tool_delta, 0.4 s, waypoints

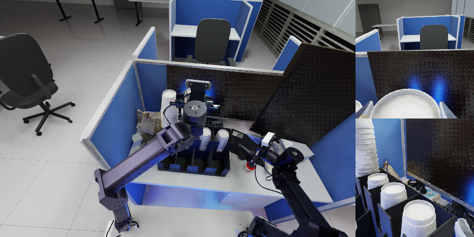R 345 580 396, -71 1 71, 71 2 71, 88. L 76 342 454, 8 -5 100, 100 3 -8, 61. Camera 869, 2 74 68, 100 -3 0

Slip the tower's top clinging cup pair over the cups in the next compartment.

R500500500500500500500 L331504537498492498495
